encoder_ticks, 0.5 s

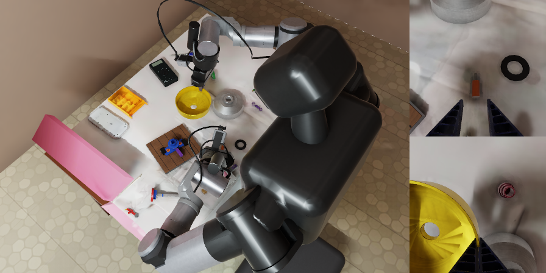R joints -68 -48 52 -70 -73 80 -69, 488 -220 111, 16 9 -98, 22 -97 -6, 3. L joints -36 40 -69 -114 22 38 70, 280 -80 45, 29 -71 -65, -93 -37 0, 30. Camera -42 415 1153, 32 -39 -86, -78 -62 -1
1273,1502,2638,1256,1217,2958,1259,3,1634,2501,1258,756,2295,2475,2845,30

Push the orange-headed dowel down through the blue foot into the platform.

1275,1501,2638,1255,1216,2957,1259,0,1632,2470,1249,811,2290,2450,2854,29
